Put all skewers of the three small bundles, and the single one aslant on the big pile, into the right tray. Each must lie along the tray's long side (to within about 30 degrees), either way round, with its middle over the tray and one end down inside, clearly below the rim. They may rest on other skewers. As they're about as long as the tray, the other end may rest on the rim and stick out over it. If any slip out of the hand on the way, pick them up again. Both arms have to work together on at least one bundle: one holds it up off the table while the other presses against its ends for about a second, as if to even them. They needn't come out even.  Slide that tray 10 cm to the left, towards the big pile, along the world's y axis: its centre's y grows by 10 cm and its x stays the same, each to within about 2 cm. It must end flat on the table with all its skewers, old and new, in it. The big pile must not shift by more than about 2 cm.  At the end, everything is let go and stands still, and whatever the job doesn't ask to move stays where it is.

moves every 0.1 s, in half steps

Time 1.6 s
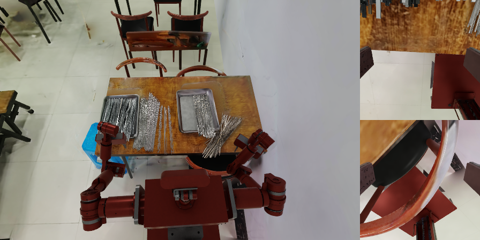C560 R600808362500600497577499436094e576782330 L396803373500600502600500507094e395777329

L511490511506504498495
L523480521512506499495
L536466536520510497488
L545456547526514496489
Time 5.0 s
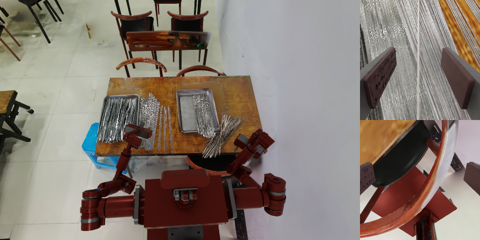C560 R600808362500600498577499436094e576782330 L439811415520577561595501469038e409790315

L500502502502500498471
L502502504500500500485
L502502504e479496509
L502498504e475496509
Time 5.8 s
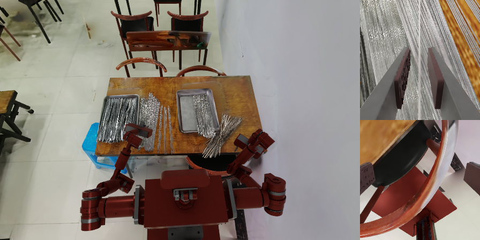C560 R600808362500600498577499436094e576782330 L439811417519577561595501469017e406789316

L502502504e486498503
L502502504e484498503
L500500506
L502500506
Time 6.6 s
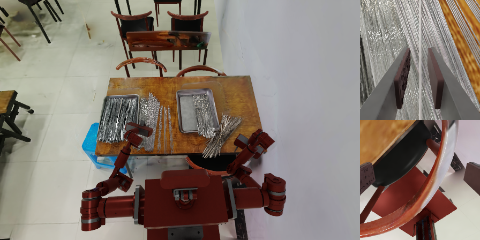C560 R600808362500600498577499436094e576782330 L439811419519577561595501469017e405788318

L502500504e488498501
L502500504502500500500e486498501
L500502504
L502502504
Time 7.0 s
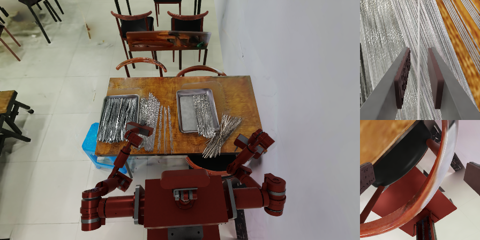C560 R600808362500600498577499436094e576782330 L440811420520576562595501469017e403787319

L502500504
L502500504
L502500504
L502500504
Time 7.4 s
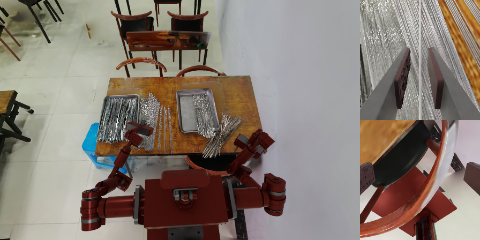C560 R600808362500600498577499436094e576782330 L440812420519576562595501469017e403787319

L502502504
L502502504
L502500504
L502500504
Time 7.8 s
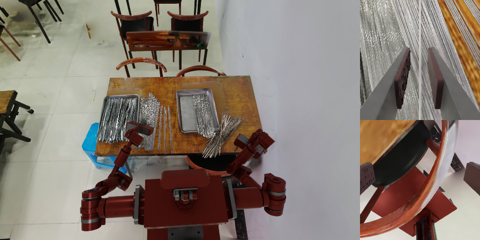C560 R600808362500600498577499436094e576782330 L440812421519576562595501469017e403787320

L502500504
L502500504e490496503
L502500504e490496503
L500500506
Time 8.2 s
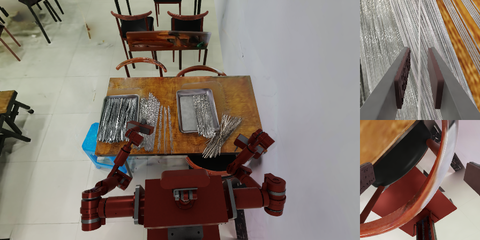C560 R600808362500600498577499436094e576782330 L441812422519576562595501469017e403786320

L502502506
L502500504
hold
L502502500
L502504500
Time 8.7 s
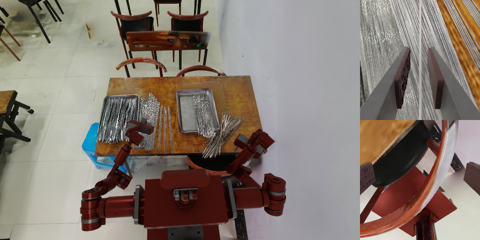C560 R600808362500600498577499436094e576782330 L440812423519576562595501469017e403786321

L500506500
L500506500
L500504500
L500504500
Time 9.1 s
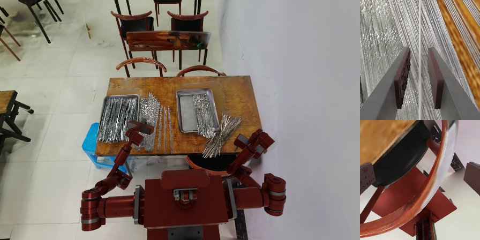C560 R600808362500600498577499436094e576782330 L441813423519576562595501469017e403786321

L500506500
L500506500
L500506500
L500504500
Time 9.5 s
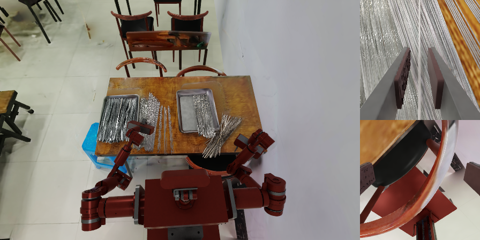C560 R600808362500600498577499436094e576782330 L441814424520576562595501469017e403786320

L500504498
L500506498
L500506500
L500506500
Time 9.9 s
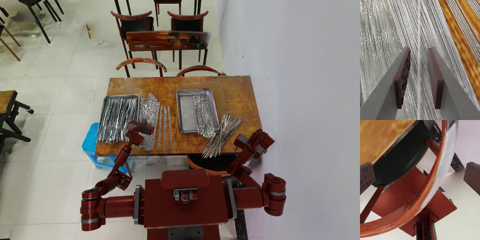C560 R600808362500600498577499436094e576782330 L441815423520576562595501469017e403786320

L500504500
L500504500
L500506500
L500506500
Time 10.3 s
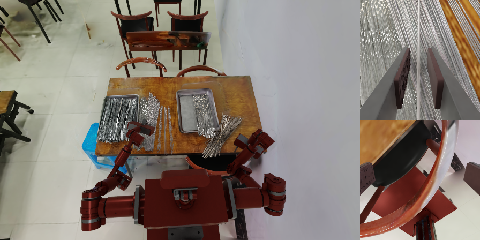C560 R600808362500600498577499436094e576782330 L441816424520576562595501469017e403787320

L500504498
L500504498
L500506500
L500506500
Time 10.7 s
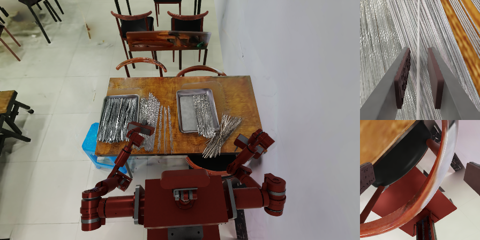C560 R600808362500600498577499436094e576782330 L441817424520576562595500469017e403787319

L500504500
L500506500
L500506500
L500506498
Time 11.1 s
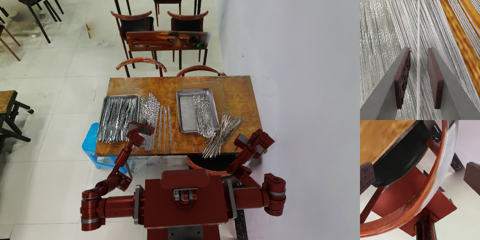C560 R600808362500600498577499436094e576782330 L441817424520575563595501469017e403787319

L500506498
L498508498
L500500500
L500500500
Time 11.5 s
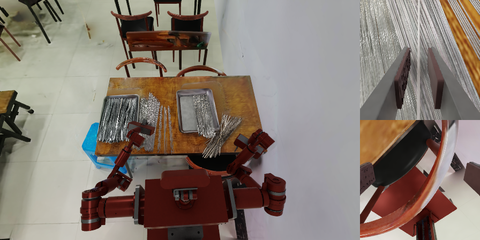C560 R600808362500600498577499436094e576782330 L441816424520575563595501469017e403787319

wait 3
L500504498
L500504498
L498504498500500500483
L498504498500500500483
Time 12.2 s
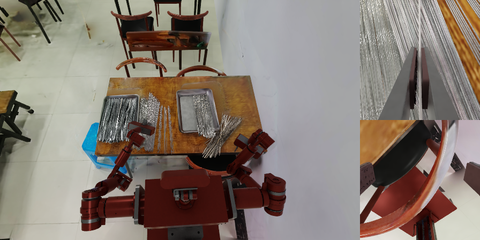C560 R600808362500600498577499436094e576782330 L442816424520575563595500469002e403787319

L498508494
hold
L500504498
hold
L512488499500496498500
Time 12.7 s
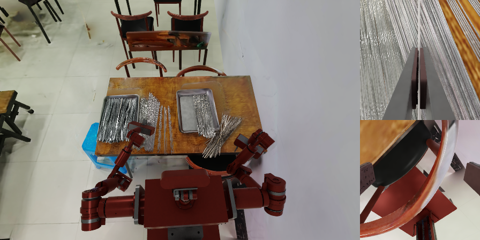C560 R600808362500600498577499436094e576782330 L442816424520575563595501470001e404787319

L524472501500492496500
L552456505498484492500
L577444511499476490500
L589438511501474488500e568466536
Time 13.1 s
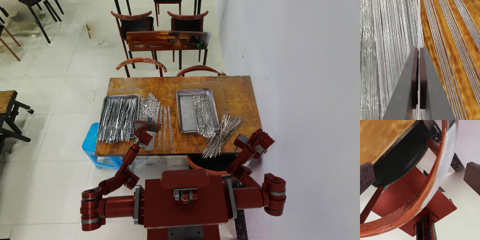C560 R600808362500600498577499436094e576782330 L454808425515575565598494484001e416784323

L589436511501472488500e558460540
L585438511501474490500
L587438511503476490500
L568452508500480492500
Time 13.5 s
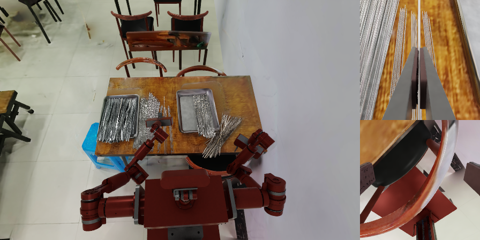C560 R600808362500600498577499436094e576782330 L471796427508574567599486503001e430775329

L550464505500486494500e518458533
L524482503500492496500e494476526
L504494502
hold
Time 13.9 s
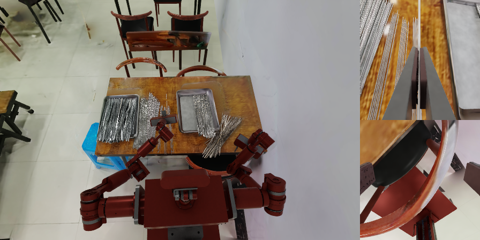C560 R600808362500600498577499436094e576782330 L476792428507573568598484508001e432770333

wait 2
L512504503500500498500
L522506503500500494500
L522504503500500494500e483490515
L522506505500500494500e477484523
